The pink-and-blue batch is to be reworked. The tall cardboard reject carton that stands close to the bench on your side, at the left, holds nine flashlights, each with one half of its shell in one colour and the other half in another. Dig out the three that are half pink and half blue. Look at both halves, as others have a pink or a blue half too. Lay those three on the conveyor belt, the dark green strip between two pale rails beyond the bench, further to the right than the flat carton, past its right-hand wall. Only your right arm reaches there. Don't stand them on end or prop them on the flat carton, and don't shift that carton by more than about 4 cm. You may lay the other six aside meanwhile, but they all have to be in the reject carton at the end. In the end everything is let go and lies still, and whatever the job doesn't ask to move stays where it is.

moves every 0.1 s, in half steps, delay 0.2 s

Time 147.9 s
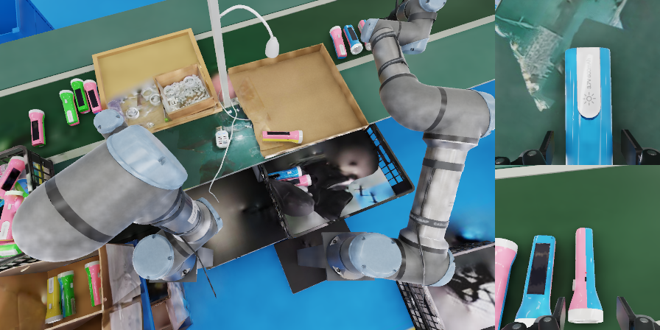C569 R644708496497581558599494514051 L391736338494599492423500563053

L498498499500500500460
L498498499500500500460
L498498499500500500460
hold
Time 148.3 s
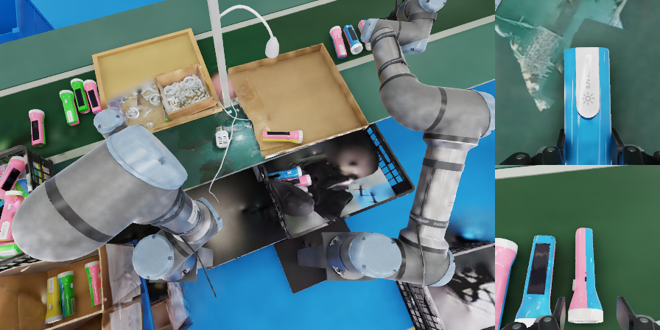C569 R644708496497581558599494514051 L391736338494599492423500563042

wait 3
L498486501
L499474502
L500464500
L500466500
L500474500
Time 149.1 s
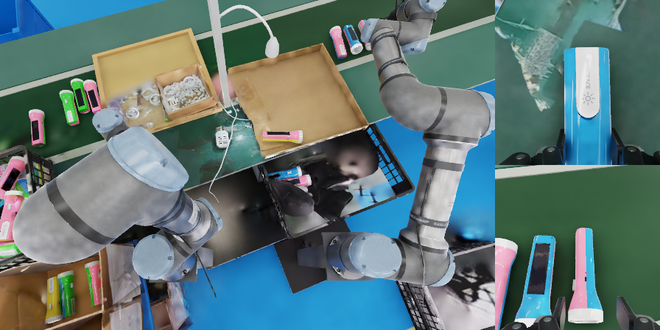C569 R644708496497581558599494514051 L390733338494599492423500563042

L500484500
L500492500
L500496500
hold
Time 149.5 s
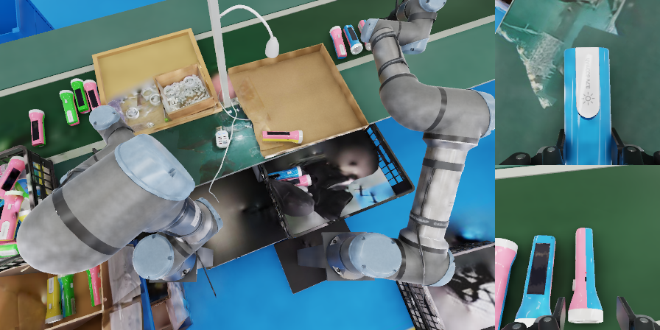C569 R644708496497581558599494514051 L390731338494599492423500563042

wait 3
L495498496
L477492487499494502490
L452480473499488502490
L420466452499478502490
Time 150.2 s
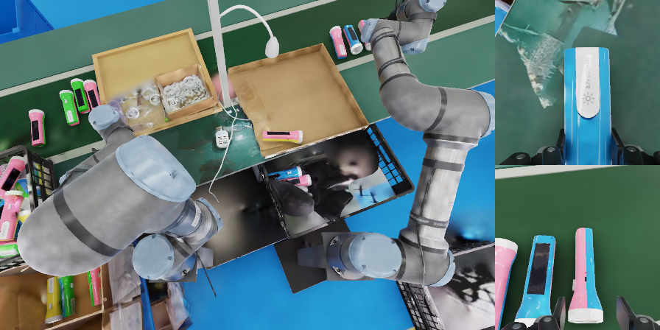C569 R644708496497581558599494514051 L390730338494599492422500563042

L390450426500470500490
L366436396498460499490
L350422364498452499490
L345412333498446499490
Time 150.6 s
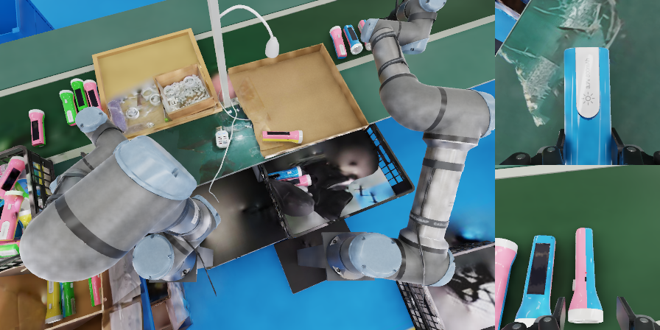C569 R644708496497581558599494514051 L380726331494599491417500555042

L347402303498440499490
L386424341498454499490
L400420323498450499490
L416414304498448499490
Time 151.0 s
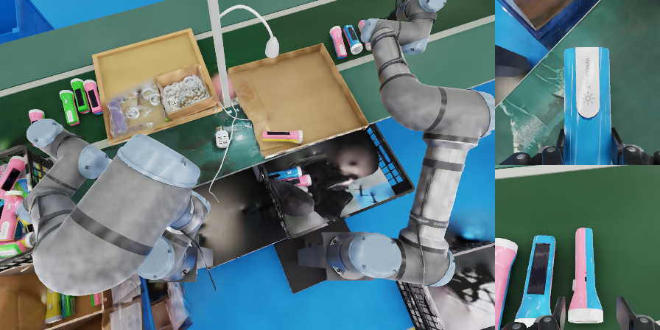C569 R644708496497581558599494514051 L361715312497599489406501535042

L428404277498442499490
L451424319498452499490
L469420307498450499490
L491418305498448499490
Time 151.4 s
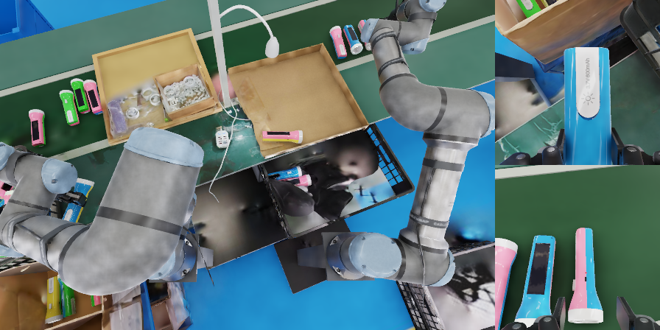C569 R644708496497581558599494514051 L351705289499599488401501514042

L507414293498444499490
L526412293499444498490
L541416306499446498490
L552424330499450498490
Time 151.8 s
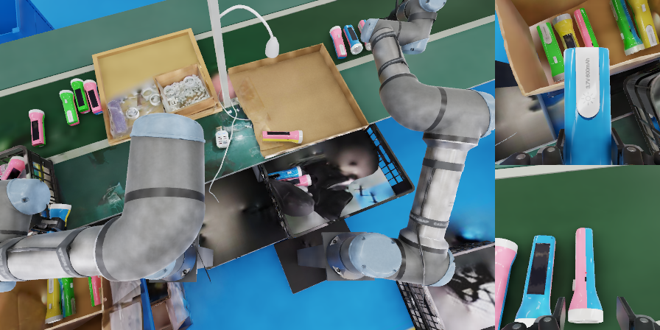C569 R644708496497581558599494514051 L349695265502599488400501492042

L554434358499456498490
L551448390499464498490
L542462423500474500490
L527476452500484500490
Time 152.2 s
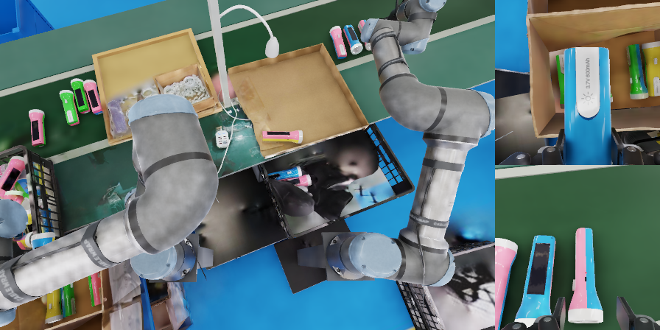C569 R644708496497581558599494514051 L355686245506599488404502473042

L516486473500490500490
L508494486
L504498493
hold
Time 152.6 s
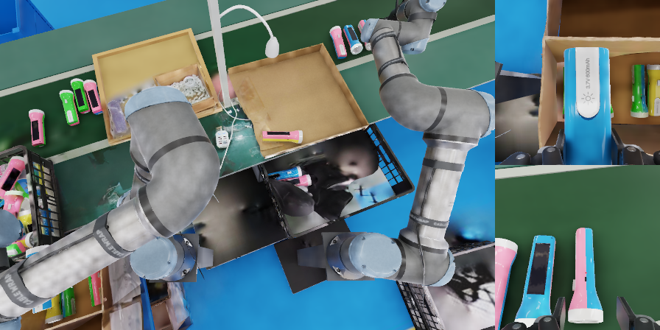C569 R644708496497581558599494514051 L358684240507599488406502466042

hold
hold
hold
hold
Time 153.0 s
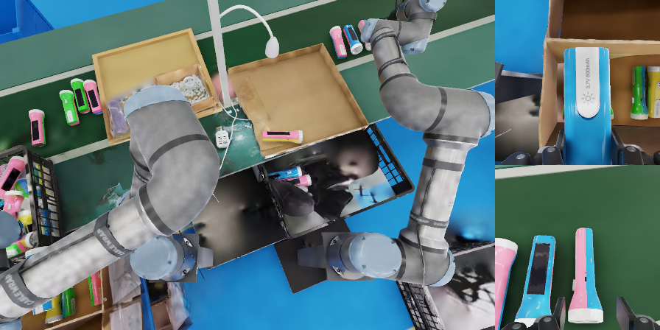C569 R644708496497581558599494514051 L359683239507599488406502465042

L494504498
L482518491
L462538480
L441564468
L421594456
L407622448
L398650443
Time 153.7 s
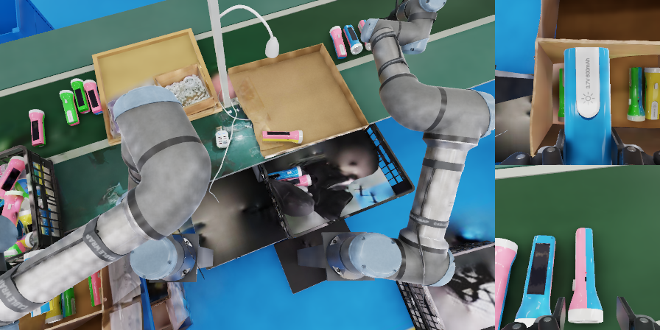C569 R644708496497581558599494514051 L354688236507599488406502465042

L398676443
L404698445
L414714452
L428722460
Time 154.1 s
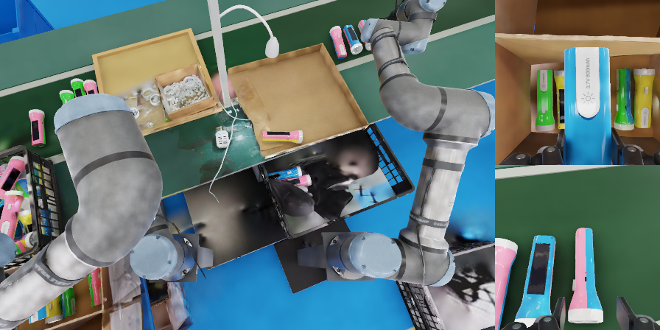C569 R644708496497581558599494514051 L341706229507599488406502465041

L446724470
L464718479
L481706488
L495686496
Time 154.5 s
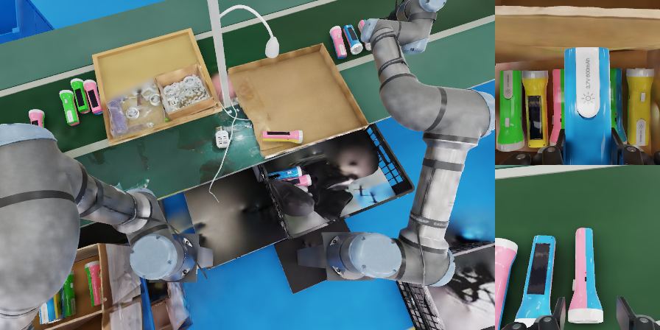C569 R644708496497581558599494514051 L332733224507599488406502465041

L503662503
L509632505501500498490
L510596507
L509562505
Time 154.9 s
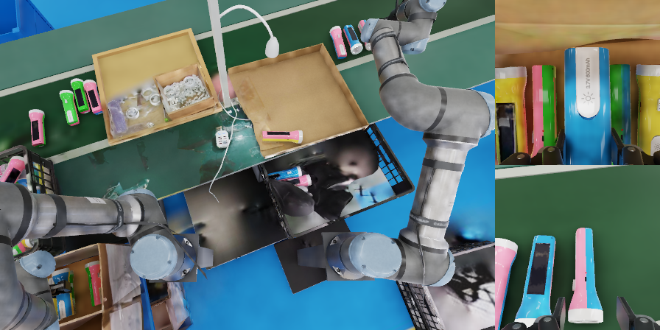C569 R644708496497581558599494514051 L331754223507599488406502465041

L507536504
L503518503
L503510503
L501506502
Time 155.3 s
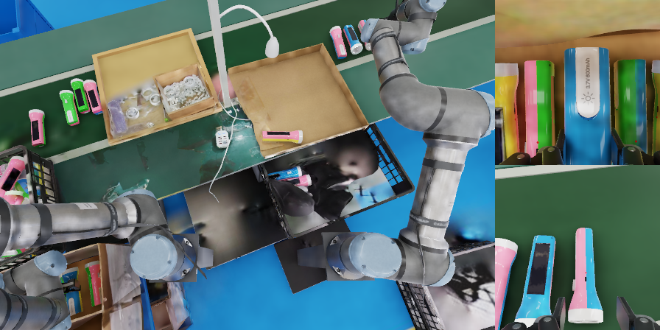C569 R644708496497581558599494514051 L332761224507599489406503465041

L501504502
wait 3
L501510502
L501518502
L501524502
L502526501
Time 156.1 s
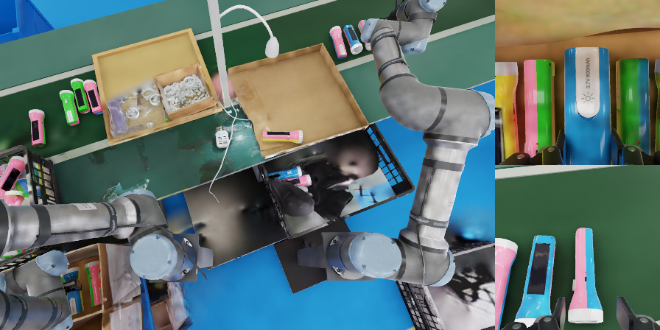C569 R644708496497581558599494514051 L332763224508599489406503465041

L500526500
L500524500
L500520500
L500516500
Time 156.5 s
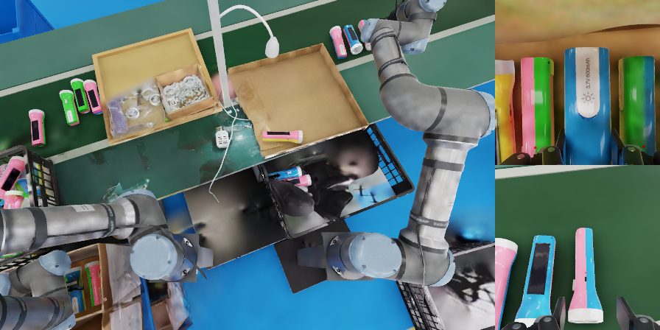C569 R644708496497581558599494514051 L333766224508599489406503465041

L500512500
L500512500
L500510500
L500510500
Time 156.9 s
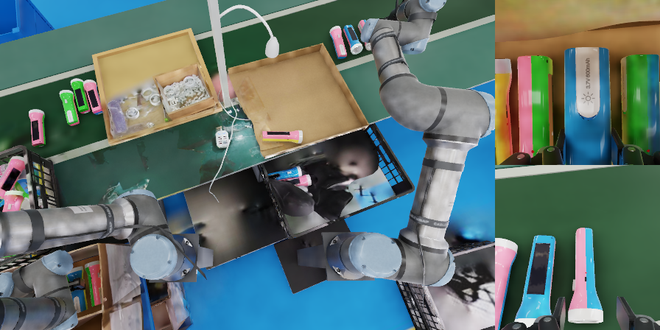C569 R644708496497581558599494514051 L333768224508599489406503465041

L500510500
L500510500
L500510500
L500510500
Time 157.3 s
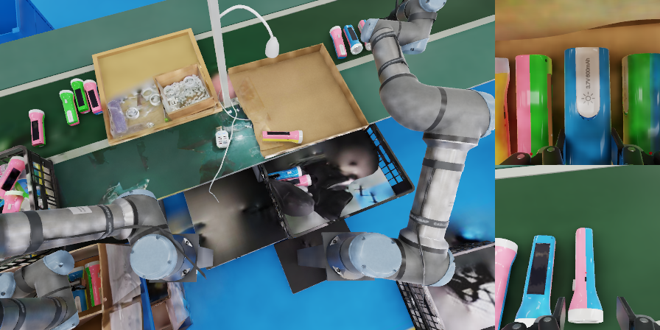C569 R644708496497581558599494514051 L333769224508599489406503465041

L500510500
L500510500
L500508500
L500508500
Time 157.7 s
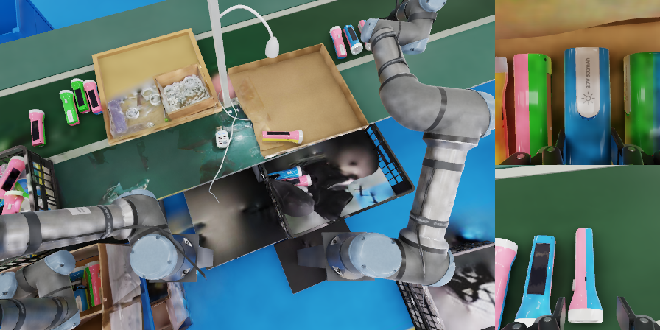C569 R644708496497581558599494514051 L333770224508599489406503465041

L498508499
L498506499
L498506499
L498506499
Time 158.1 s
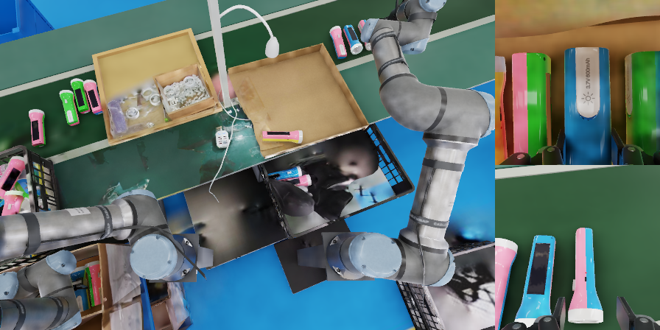C569 R644708496497581558599494514051 L333771224508599489406503465041

L498506499
L498508499
L498508499
L499508498
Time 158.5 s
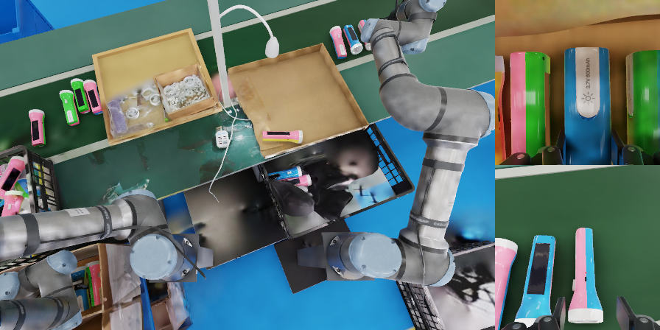C569 R644708496497581558599494514051 L333772224508599489406503465041

L501506498
L501504498
hold
hold
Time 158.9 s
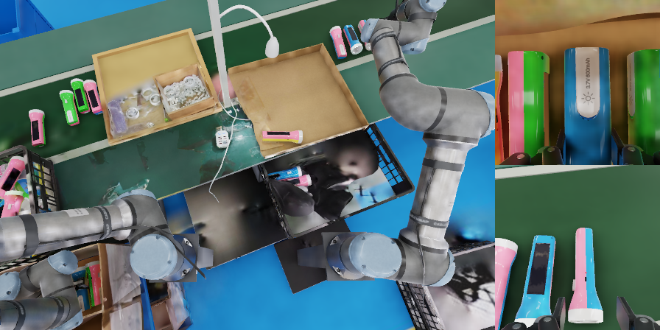C569 R644708496497581558599494514051 L333773224508599489406503465041

hold
L500500500500500500514
L498498499500500500506
L498498499500500500506
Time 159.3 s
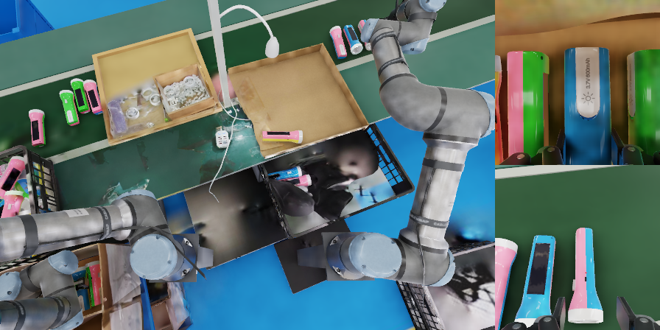C569 R644708496497581558599494514051 L333773224508599489406503465041

L500496500500500500506
L498484499500500500506
L498472499
L496460499
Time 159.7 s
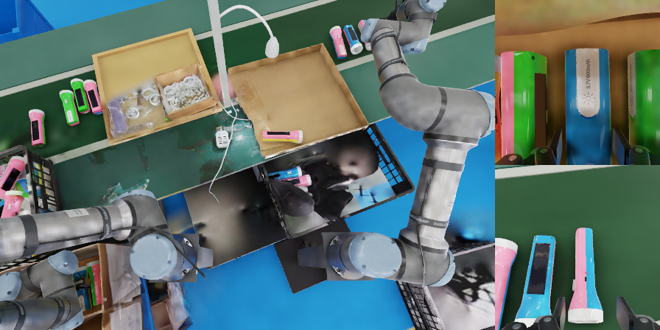C569 R644708496497581558599494514051 L333773224508599489406503465047

L496454499
L498450499
L498450499
L498448499
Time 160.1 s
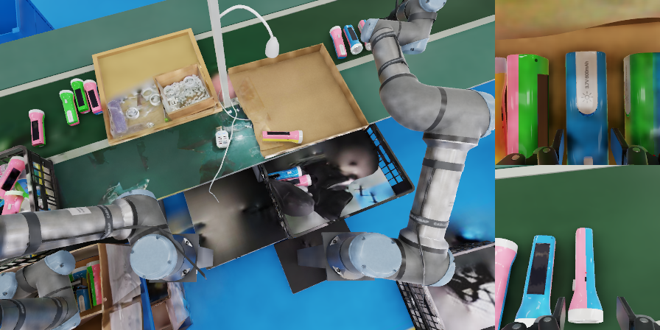C569 R644708496497581558599494514051 L333768224508599489406503465047

L498450499
L498462499
L498474499
L498484499
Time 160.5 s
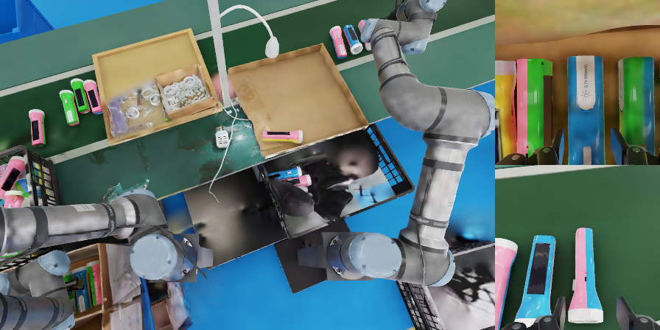C569 R644708496497581558599494514051 L333763224508599489406503465047

L498490499
L496494499
hold
hold
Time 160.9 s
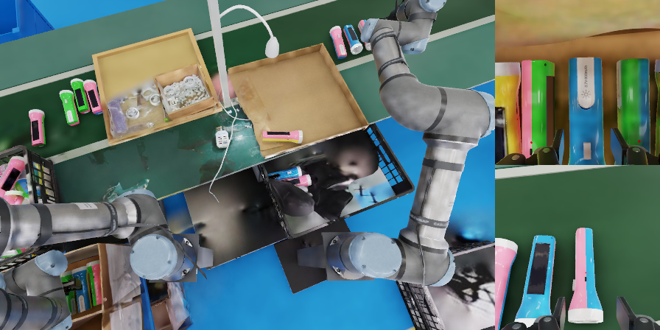C569 R644708496497581558599494514051 L333761224508599489406503465047

hold
hold
hold
hold
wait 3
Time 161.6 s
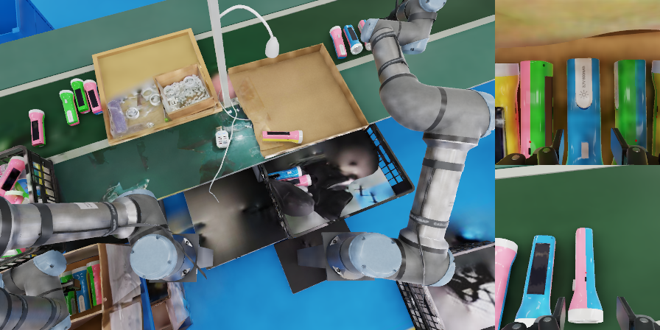C569 R644708496497581558599494514051 L332761224507599489406503465047

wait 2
L500492500
L494472498
L489440495
L483400493
L483360493
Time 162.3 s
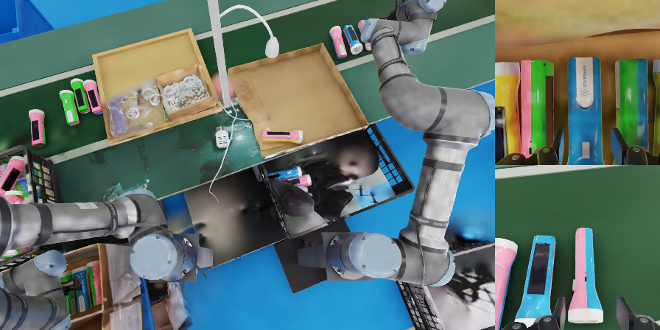C569 R644708496497581558599494514051 L332759224508599489406503465047

L488326499
L499300504
L513282512
L529276521
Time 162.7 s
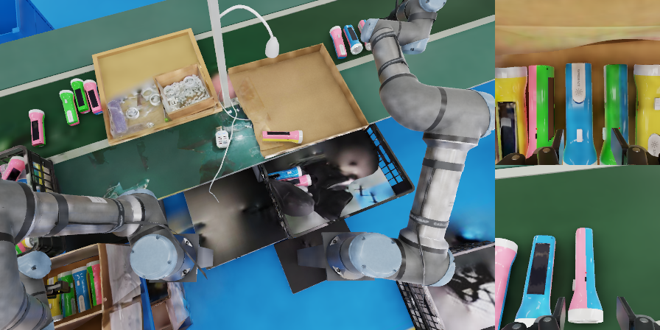C569 R644708496497581558599494514051 L330743223508599489406503465047

L543284529
L552302534
L552334534
L544376528
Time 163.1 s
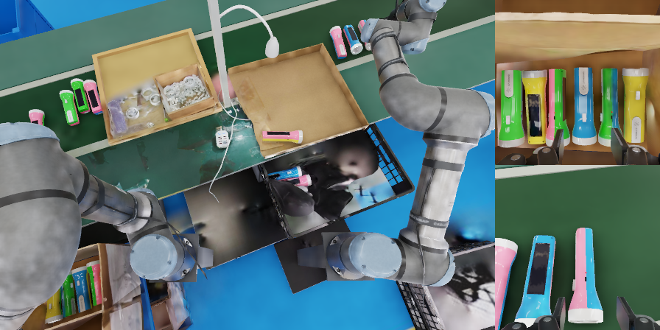C569 R644708496497581558599494514051 L333717225508599489406503465047

L532418520
L519452512
L510474507
L505486504
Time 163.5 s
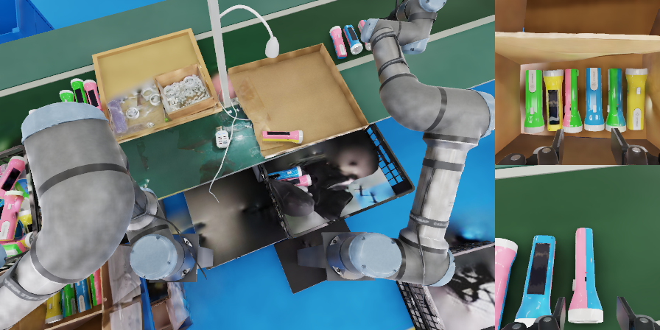C569 R644708496497581558599494514051 L338703229508599489406503465047

L502492501
L500496500
hold
hold
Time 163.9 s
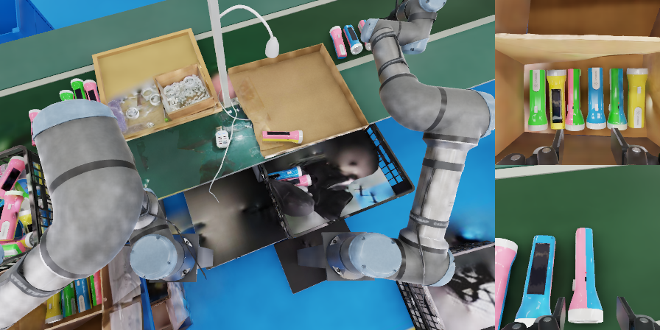C569 R644708496497581558599494514051 L339701229508599489406503465047

hold
hold
hold
hold
